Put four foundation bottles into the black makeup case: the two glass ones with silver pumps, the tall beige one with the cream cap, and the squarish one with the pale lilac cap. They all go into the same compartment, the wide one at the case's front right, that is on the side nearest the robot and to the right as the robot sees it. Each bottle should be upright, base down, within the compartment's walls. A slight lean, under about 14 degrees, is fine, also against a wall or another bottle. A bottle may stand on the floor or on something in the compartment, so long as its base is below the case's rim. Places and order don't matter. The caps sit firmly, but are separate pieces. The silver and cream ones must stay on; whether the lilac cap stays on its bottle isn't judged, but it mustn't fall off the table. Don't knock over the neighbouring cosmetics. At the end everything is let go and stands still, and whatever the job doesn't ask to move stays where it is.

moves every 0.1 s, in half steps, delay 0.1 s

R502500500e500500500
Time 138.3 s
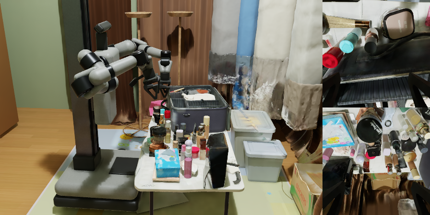C519 R498622646531595498508499600089e421594593 L508651739501600501506499600089e454588804

R506498497502504500500e502500500
R511498491504510502500e502500498
R517498486508516501500e502502498
R526490482510520499500e502502498
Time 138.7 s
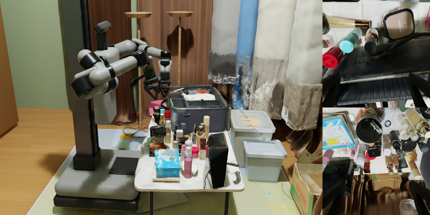C519 R499623645530596499513497599089e421594593 L508651739501600501506499600089e454588804

R532486477512524499500e502502498
R536486475516528499500e504502496
R540488472518530498500e504506496
R543484468518532498500e506506495
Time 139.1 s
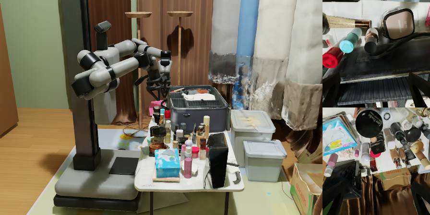C519 R506622640529596503531487594089e422595592 L508651739501600501506499600089e454588804

R547482468520534498500e510504495
R549482467522536500500e510506497
R549486467524538500500e512508497
R551484467524540500500e512510499
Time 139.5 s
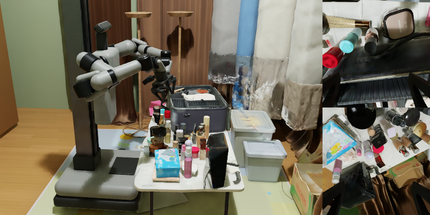C519 R514621634528595510554475580089e424596591 L508651739501600501506499600089e454588804

R552488471526538502500e516510499
R550494475526538504500e520508500
R553494481524538504500e522508500
R551500487525536506500e526508502
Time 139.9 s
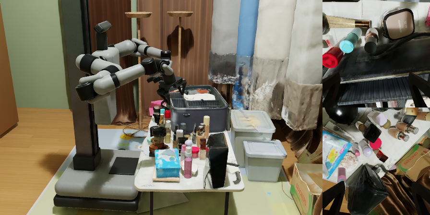C519 R524622629527594520575467557089e427598591 L508651739501600501506499600089e454588804

R550502496525534506500e528508503
R549504504523532508500e533506505
R545512514521530510500e537504507
R544512522519528510500e539500509
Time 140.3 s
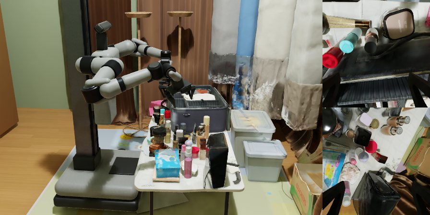C519 R532627629524593530589467532089e433600592 L508651739501600501506499600089e454588804

R541514530515524511500e541496510
R536516539513522513500e543494512
R530518547509520513500e545492514
R525520552503518514500e546488516
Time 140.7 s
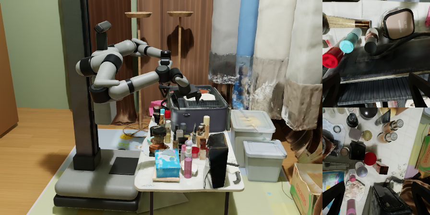C519 R537632636518592535595475516089e440600594 L508651739501600501506499600089e454588804

R519522557499516514500e546484518
R513522555497514514500e546480520
R507522554493512513500e542476520
R500522550489510511500e540474522
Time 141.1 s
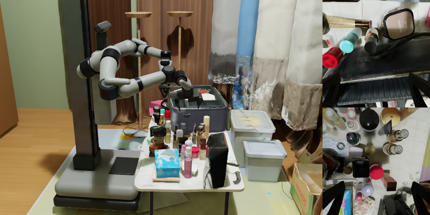C519 R538641649508594532599490505089e450597599 L508651739501600501506499600089e454588804

R496522547485510509500e538472523
R493522537481508508500e536472525
R489520531478508506500e532470523
R486518523478508504500e530468523
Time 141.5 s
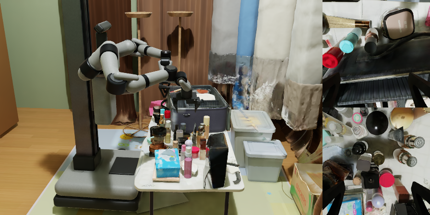C519 R534648657500598520600500500089e457592603 L508651739501600501506499600089e454588804

R485516515478506502500e526468524
R488514505476504500500e522470522
R488514499476504500500e520470522
R490510495478504498500e518472520
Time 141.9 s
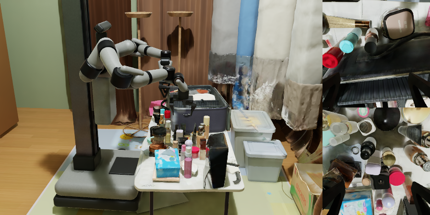C519 R529654660497600505600504497089e461586607 L508651739501600501506499600089e454588804

R491506491478504496500e514474517
R495502488480504496500e511476515
R495502488484502495500e509480513
R497500488486502495500e507484509
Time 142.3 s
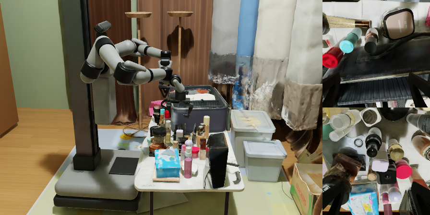C519 R526656658497600492600502495089e464582611 L508651739501600501506499600089e454588804

R499500488490502497500e505488508
R501498492494502497500e503492506
R503496494e502494502
R504498496
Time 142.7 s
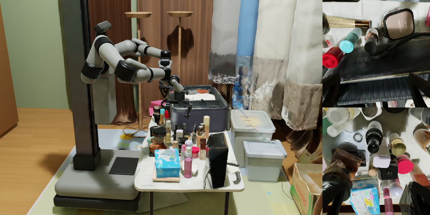C519 R526656657498599487600501494089e465581612 L508651739501600501506499600089e454588804

hold
hold
R502498498
R502498498
hold
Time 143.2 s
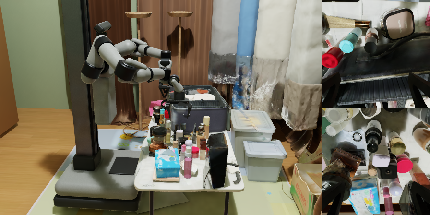C519 R526656657499599487600500493089e465581612 L508651739501600501506499600089e454588804

hold
hold
R504520498500496500470
R506540495500494500470
R502562496500490502483
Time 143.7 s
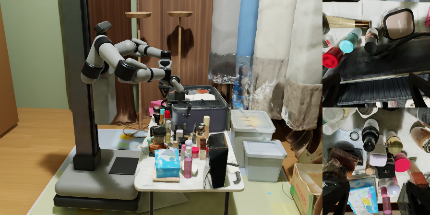C519 R528658656501599486600498495058e465582612 L508651739501600501506499600089e454588804

R496574498500488504500
R496568498500492504500
R498560498
R498548498
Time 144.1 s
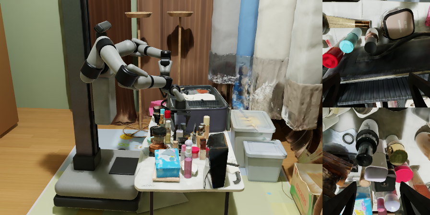C519 R529670655501599485600499500057e466588612 L508651739501600501506499600089e454588804

R494542501
R494532501
R494526503
R496516502
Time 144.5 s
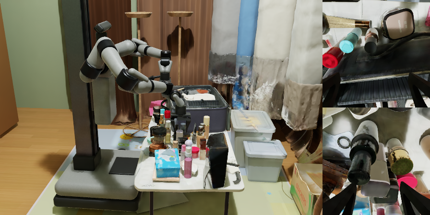C519 R529676654501599485600499500057e466591613 L508651739501600501506499600089e454588804

R496510502
R496506502
R496506502
R496506502
R496504500
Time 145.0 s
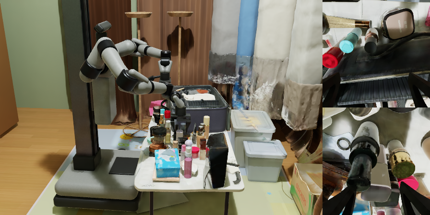C519 R528677654500599486600500500057e466592613 L508651739501600501506499600089e454587804

hold
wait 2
R498502500500500500494 L494494523500498500500
R496502502500500500494 L490488547500494500500
R496502502500500500488 L483482582502492500500
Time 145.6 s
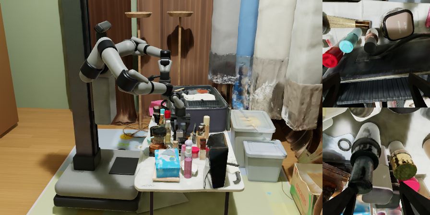C519 R528677654500599486600500500052e466593613 L508650743501600500503500600089e451579804

R498500500500500500488 L475482599502490502500
R498498500500500500488 L476478617506488501500
R498498500500500500488 L477472619504488502500
R502482500500500500488 L481470620504486500500
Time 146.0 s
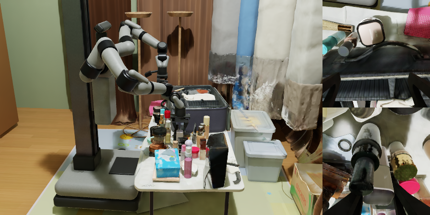C519 R528677655500599486600500501037e466592613 L503647759500600498497502600089e443556801

R504466500500500500488 L480468616504486498500e450448474
R506434497500500500494 L479470606504488498500e456468484
R510410495500502500494 L487468600502490498500
R514382495500498498494 L489472581500492498500
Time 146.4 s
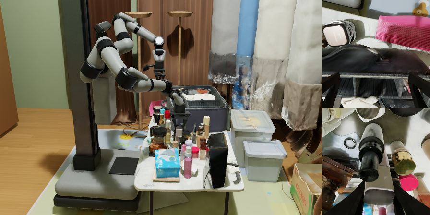C519 R527668656499599487600501502035e465586612 L499641784501600499488501599089e434545795

R509370493498494496504 L485482574502490500500
R506362497498474496500 L486488549500494502500
R506362501500454498500 L491488539500496500500
R506382522500446498500 L494494519
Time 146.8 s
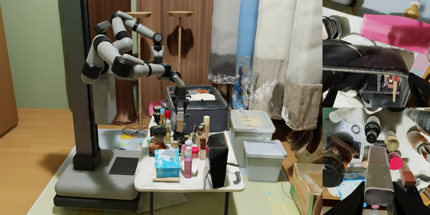C519 R528643657502599487598500521035e461573610 L497638795501600499483501599089e432543794

R506402542498446498500e483436510 L495498509
R501440582498442500500e515456529
R508458610500442498500
R509482626500444500500
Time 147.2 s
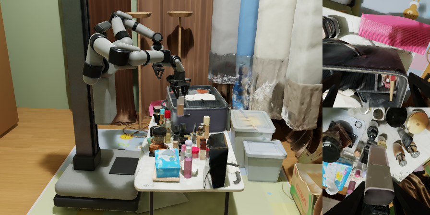C519 R529630671508599489582500558035e461565613 L496638796501600499483501599089e431542794

R508494630500446500500
R506500632500446500500e558498569
R504500632500446500500e555492579
R506496634500448498500
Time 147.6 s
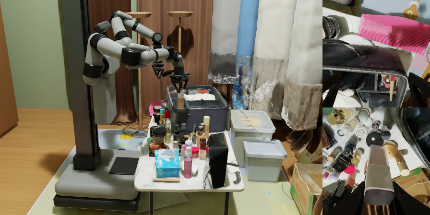C519 R530632695509599492554502584035e473567625 L496638796501600499483501599089e431542794

R508490638502448496500
R504496634502448498500
R502502628500448500500e539504603
R500504612498454502500e529496602
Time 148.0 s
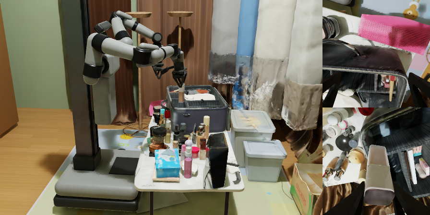C519 R532632721513599497520500598035e482570642 L496638796501600499483501599089e431542793

R501498604500460500500
R500490590502466498500
R499496576502472498500
R499502552500480500500e501490556
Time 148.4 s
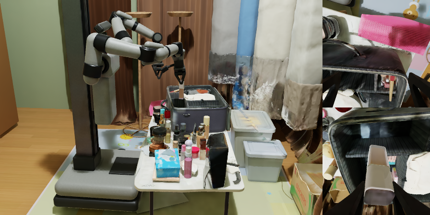C519 R532632738514599500495501600035e486570658 L496638796501600499483501599089e431542793

R499500538502486502500e496484547
R500492520500494500500
R499490512
R500492504
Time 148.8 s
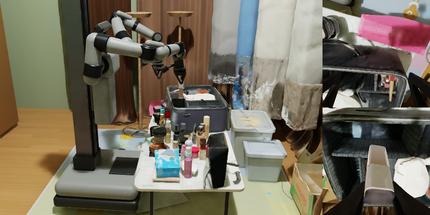C519 R532633743512599501489500599035e486570665 L496638796501600499483501599089e431542793

R502492502
R502492502
R502492502
R500494502
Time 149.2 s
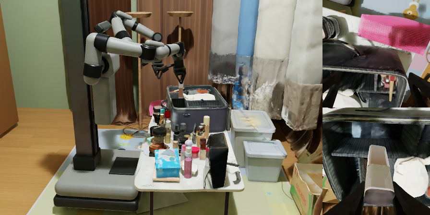C519 R532632743513599502489500599035e486570665 L496638796501600499483501599089e431542793

hold
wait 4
R500522504
R501542508500502498500
R501572510500504498500
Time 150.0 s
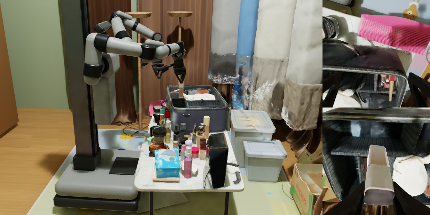C519 R533634744514599501490500599035e486571666 L496638796501600499483501599089e431542793

R497592508
R498596504
R496594502
R496586502
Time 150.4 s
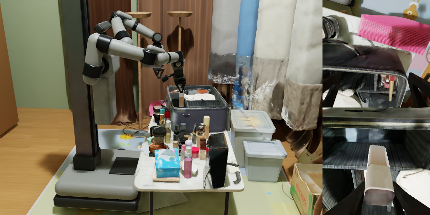C519 R533652745515599501491501600035e487578668 L496638796501600499483501599089e431542793

R494582503
R496572504
R496564504
R494556505
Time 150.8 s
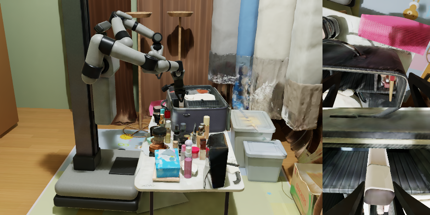C519 R533666745514599501491501600035e487585671 L496638796501600499483501599089e431542793

R494552503
R494544503
R494536503
R496526502
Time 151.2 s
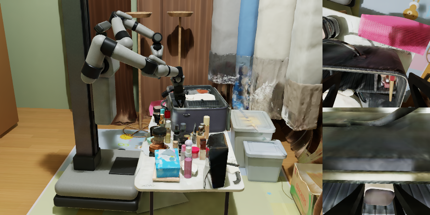C519 R533674745514599501492500600035e486590673 L496638796501600499483501599089e431542793

R496520502
R496514502
R496510502
R496506502
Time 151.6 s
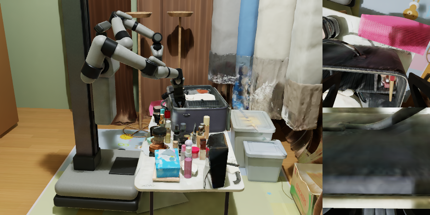C519 R533675745514599501492500600035e486591673 L496638796501600499483501599089e431542793

R496506500
R496508500
R496508498
R498506500
R500502498
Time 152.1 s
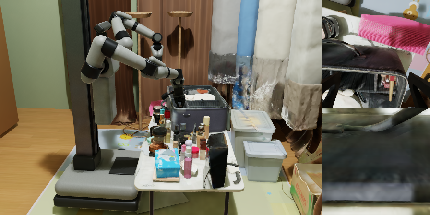C519 R533676745514599501491500600035e486591673 L496638796501600499483501599089e431542793

hold
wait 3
R498502500500502500514
R498500500500502500512
R498486500500500500508
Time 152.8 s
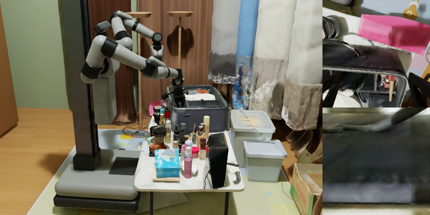C519 R532676746514599501492500600046e486591673 L496638796501600499483501599089e431542793

R502470498
R506442495
R510416495
R513390487498520498500
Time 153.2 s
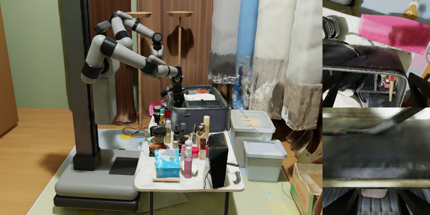C519 R531667746512599503491498600046e487586670 L496638796501600499483501599089e431542793

R516376476498540498500
R530406431498552498500
R538442388498556498500
R543484358496552500500
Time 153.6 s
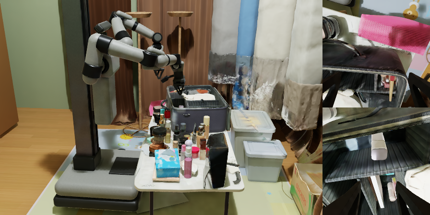C519 R533648738512599501523497597046e486577659 L496638796501600499483501599089e431542793

R547506349496548500500
R541510358498546500500
R538508364500544500500
R538506366500546498500
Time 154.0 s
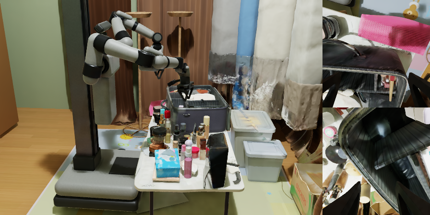C519 R541651709509599495553499585046e483574643 L496638796501600499483501599089e431542793

R540508364500546498500
R536508366500544500500
R536508368500544502500
R531510381500540502500
